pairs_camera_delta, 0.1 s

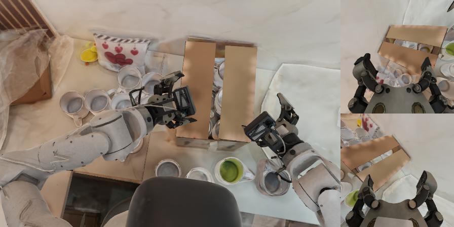R 236 -12 925, -40 -69 60, 69 -65 -30, 121. L 47 -47 943, 73 -39 56, 34 92 21, 120. Camera 1228, 0 -20 -98

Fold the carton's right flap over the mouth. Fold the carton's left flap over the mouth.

done
